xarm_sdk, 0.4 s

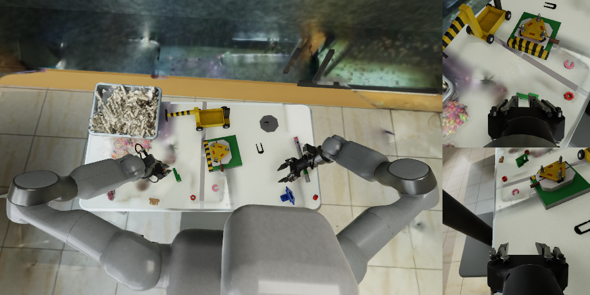R 362 -229 135, -23 54 -81, 96 -2 -29, 62. L 367 290 130, 26 -33 -91, -79 -62 0, 23. Camera 70 47 1388, 32 0 -95, 5 -100 1
right.set_servo_cartesian([362.3, -228.7, 135.5, -160.4, -31.1, 78.4])
right.set_gripper_position(594)
left.set_servo_cartesian([366.8, 289.6, 130.2, -180.0, -25.2, -51.9])
left.set_gripper_position(218)

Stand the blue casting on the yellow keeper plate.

right.set_servo_cartesian([319.7, -313.5, 88.3, -153.2, -33.4, 76.4])
right.set_gripper_position(824)
left.set_servo_cartesian([366.9, 289.6, 130.3, -180.0, -25.1, -51.9])
left.set_gripper_position(223)
